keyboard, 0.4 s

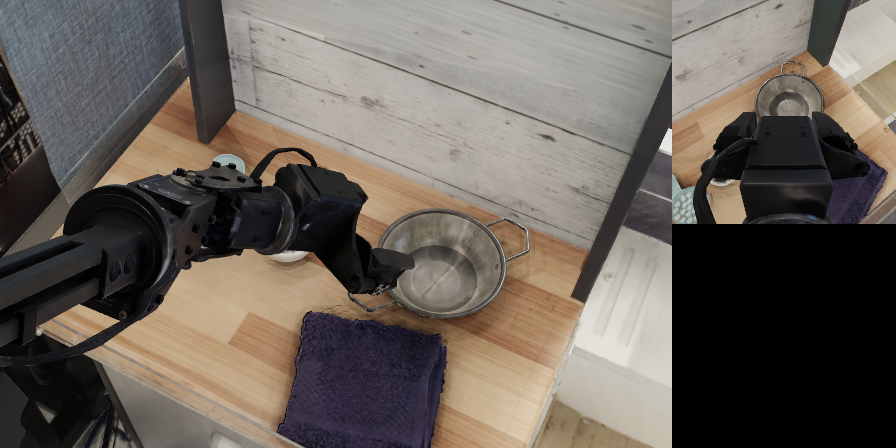R 22 475 329, 65 67 36, 48 1 -88, 52. Camera 572, 0 82 58, 100 0 0

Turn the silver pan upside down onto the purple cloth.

> f16 w3 i4 e4 l4
